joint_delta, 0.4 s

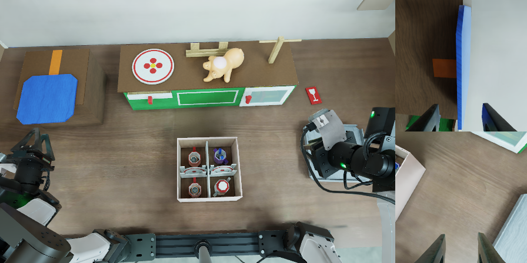R joints -17 59 62 -69 -21 -39, 228 -254 231, 45 23 -86, 45 -89 0, 23. L joints 55 90 23 56 54 -81, 302 456 168, 99 4 -12, 12 1 99, 34. Camera 68 28 791, 35 -1 -94, -3 -100 0

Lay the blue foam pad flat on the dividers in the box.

R500500500500500500501 L453542523540452480499
